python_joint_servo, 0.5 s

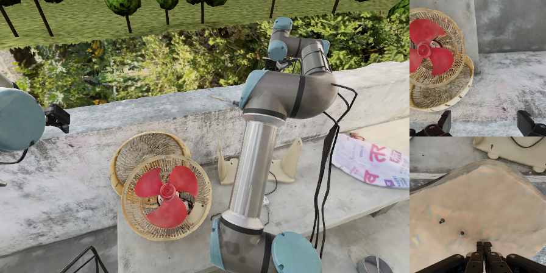R joints 59 -45 43 -104 -87 -37, 812 -574 452, 26 -10 -96, -9 99 -13, 5. L joints 72 -125 113 -103 -82 -17, 374 307 600, 44 0 -90, -1 100 0, 88. Camera -121 -1 937, 74 -17 -65, -23 -97 0
right.servo_j([1.023, -0.785, 0.751, -1.815, -1.526, -0.644])
right.gripper.move(0.005)
left.servo_j([1.263, -2.189, 1.971, -1.791, -1.440, -0.292])
left.gripper.move(0.088)

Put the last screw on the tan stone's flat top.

right.servo_j([1.021, -0.785, 0.747, -1.813, -1.528, -0.644])
right.gripper.move(0.020)
